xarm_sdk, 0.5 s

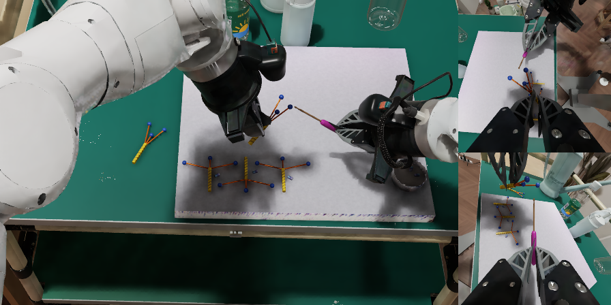R 594 -129 106, 47 57 -67, 88 -27 38, 8. L 564 -9 141, 2 -40 -92, -100 -7 1, 6. Camera 26 14 870, 56 1 -83, 4 -100 1
right.set_servo_cartesian([593.9, -128.7, 106.0, 150.6, -39.4, 92.4])
right.set_gripper_position(82)
left.set_servo_cartesian([564.0, -8.9, 141.2, 179.3, -23.5, -85.7])
left.set_gripper_position(60)

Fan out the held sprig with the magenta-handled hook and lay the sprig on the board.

right.set_servo_cartesian([591.0, -121.4, 112.2, 150.4, -40.0, 92.8])
right.set_gripper_position(0)
left.set_servo_cartesian([565.2, -11.1, 142.9, 179.3, -24.8, -86.0])
left.set_gripper_position(0)
